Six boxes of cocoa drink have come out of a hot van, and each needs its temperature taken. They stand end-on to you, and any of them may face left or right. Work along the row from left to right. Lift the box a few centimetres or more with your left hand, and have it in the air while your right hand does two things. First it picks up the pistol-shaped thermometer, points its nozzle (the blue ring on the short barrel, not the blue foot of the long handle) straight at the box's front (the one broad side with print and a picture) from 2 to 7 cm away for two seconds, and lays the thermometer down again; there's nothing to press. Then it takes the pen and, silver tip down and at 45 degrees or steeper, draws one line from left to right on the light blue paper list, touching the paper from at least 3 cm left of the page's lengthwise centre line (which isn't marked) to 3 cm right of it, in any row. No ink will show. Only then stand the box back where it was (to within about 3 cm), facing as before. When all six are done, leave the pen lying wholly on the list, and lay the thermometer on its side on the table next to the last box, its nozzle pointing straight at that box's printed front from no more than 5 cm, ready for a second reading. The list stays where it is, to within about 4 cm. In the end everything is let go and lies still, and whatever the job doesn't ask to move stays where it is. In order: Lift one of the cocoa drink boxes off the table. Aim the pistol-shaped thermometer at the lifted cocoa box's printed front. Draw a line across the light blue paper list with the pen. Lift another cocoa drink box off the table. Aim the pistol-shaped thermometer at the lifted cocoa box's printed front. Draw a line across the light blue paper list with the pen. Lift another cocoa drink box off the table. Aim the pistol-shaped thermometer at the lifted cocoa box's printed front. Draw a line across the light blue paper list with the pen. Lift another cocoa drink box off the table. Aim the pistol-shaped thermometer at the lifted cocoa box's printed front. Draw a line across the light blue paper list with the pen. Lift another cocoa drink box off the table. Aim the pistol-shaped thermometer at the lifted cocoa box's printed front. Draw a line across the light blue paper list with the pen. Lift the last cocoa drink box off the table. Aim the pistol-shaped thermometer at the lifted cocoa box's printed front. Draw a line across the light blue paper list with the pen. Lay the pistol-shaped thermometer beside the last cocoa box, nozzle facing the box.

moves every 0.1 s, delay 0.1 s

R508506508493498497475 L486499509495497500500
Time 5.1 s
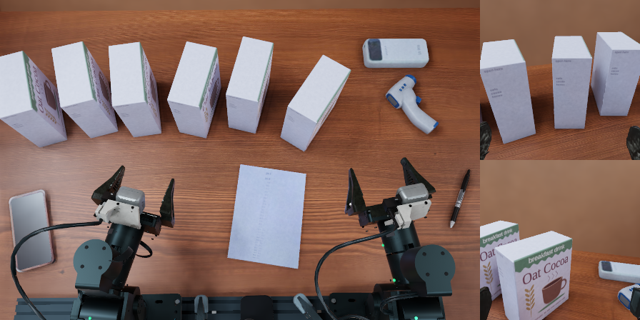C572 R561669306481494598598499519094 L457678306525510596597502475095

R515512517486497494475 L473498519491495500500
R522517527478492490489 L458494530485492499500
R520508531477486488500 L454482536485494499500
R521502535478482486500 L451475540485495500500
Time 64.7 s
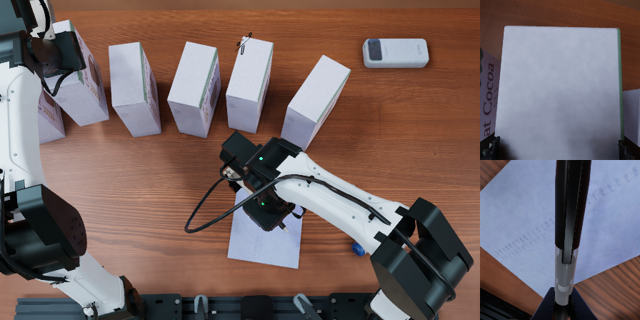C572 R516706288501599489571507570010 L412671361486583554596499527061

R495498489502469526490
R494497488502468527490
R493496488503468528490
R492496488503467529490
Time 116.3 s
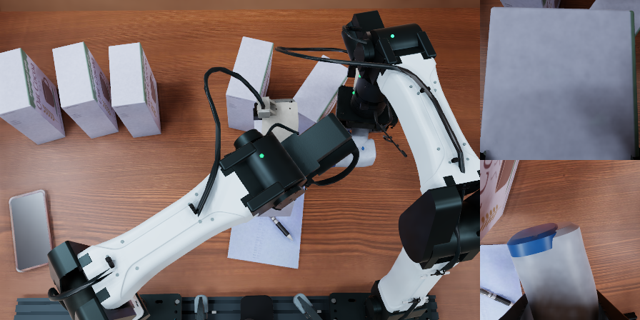C572 R558683326509599496598490483035 L514664309503588548600495501061

L508493506504498499490
R492500500 L508493506504498498490
R484501500 L508493507504498498490
R486501500 L508493506504498498490
R493501500 L508493506504498498490
L508493506504498498490
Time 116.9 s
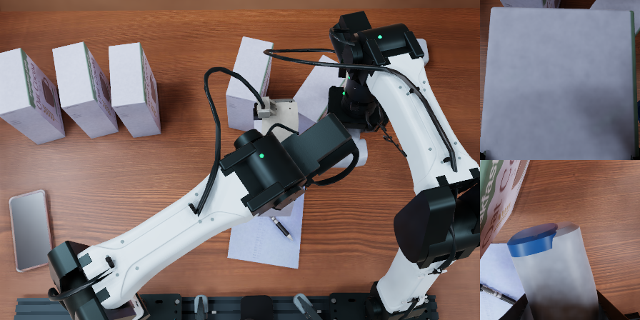C572 R554683326510599497598490484035 L514664309503588548600495502061

L508493506504498498490
L507493506504498499490
L507493506503498499490
L505495504503499499490
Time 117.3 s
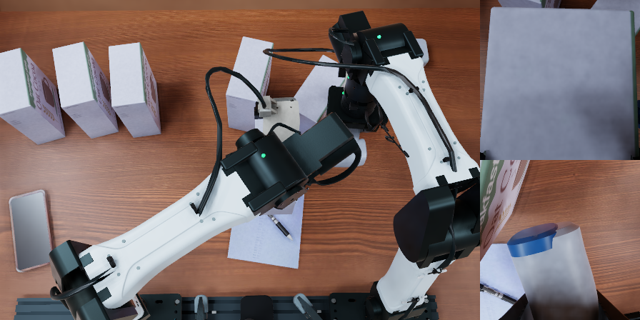C572 R554683326510599497598490483035 L514663309503587549600495502061

L504497503
L503497502
L503497502
L503497502
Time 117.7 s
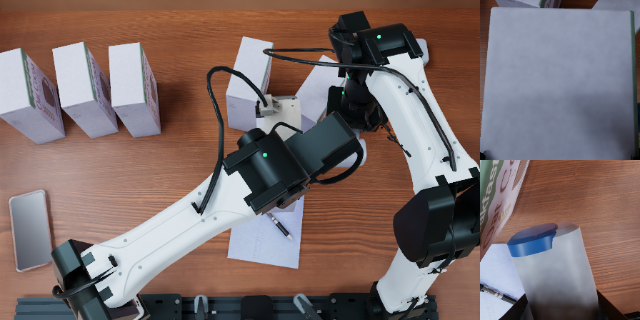C572 R554683326510599497598490483035 L515663310503587550600495503061

L503497502
L503497502
L503498502
L503498502
L502499501
hold
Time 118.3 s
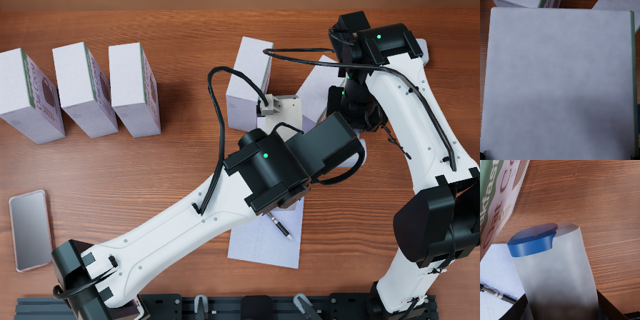C572 R554683326510599497598490483035 L515663310504586551600494503061

hold
hold
hold
hold
hold
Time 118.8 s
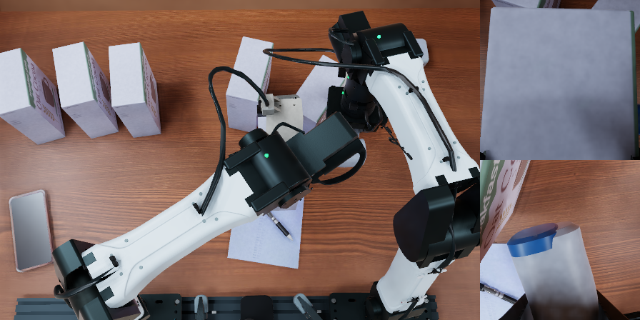C572 R554683326510599497598490483035 L515662310504586551600494503061

hold
hold
hold
hold
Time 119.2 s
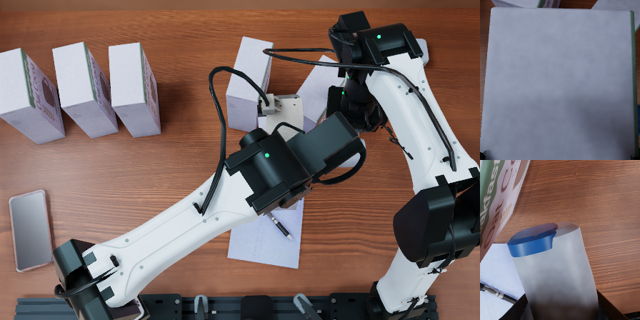C572 R554683326510599497598490483035 L516662310504586551600494503061

hold
hold
hold
hold
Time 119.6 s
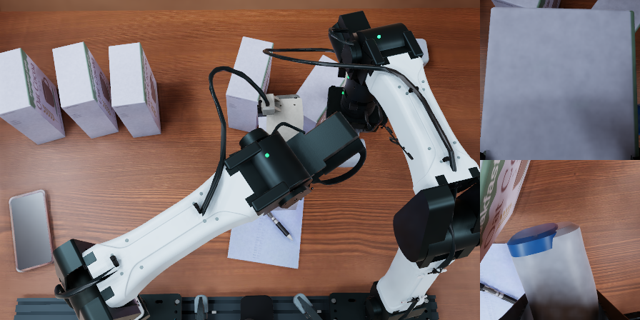C572 R554683326510599497598490483035 L516662310504586551600494503061

hold
hold
hold
hold
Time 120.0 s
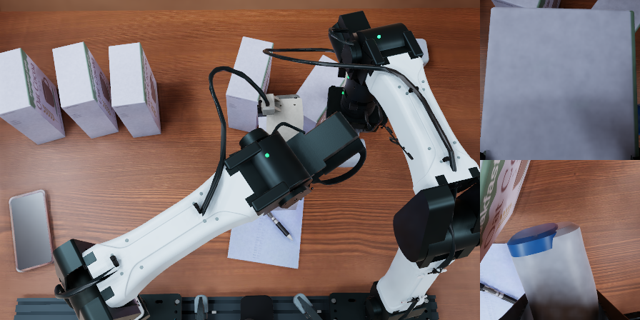C572 R554683326510599497598490483035 L516662310504586551600494503061

hold
hold
hold
hold
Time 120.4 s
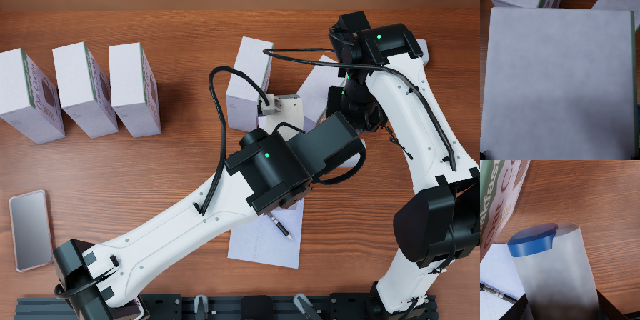C572 R554683326510599497598490483035 L516662310504586551600494503061

hold
R506509490502495501490 L484502500500502500490
R512517481505490503490 L468503499500504501490
R522527462507482504490 L445505496499508503490
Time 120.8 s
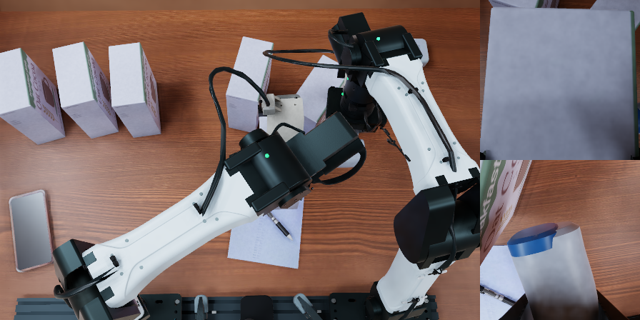C572 R554686326509600498598491484035 L515663311505586552600493502061

R530526451509476504490 L427502495500510503490
R532527445511472504490 L422500494501513503490
R531531445511469504490 L424504491500515504490
R528534448509469504490 L427509490498517505490
